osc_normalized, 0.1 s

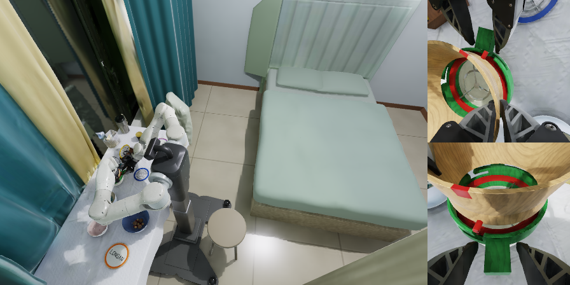R 430 -112 71, 60 43 -68, 58 -82 -1, 45. L 448 -27 133, 24 -19 -95, -74 59 -31, 3. Camera -374 658 1519, 10 -62 -78, -99 -16 0

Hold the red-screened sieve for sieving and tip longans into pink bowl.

[0.000, 0.000, 0.000, 0.000, 0.000, 0.000, 0.01, 0.003, 0.001, -0.001, 0.000, 0.000, 0.000, 1.00]
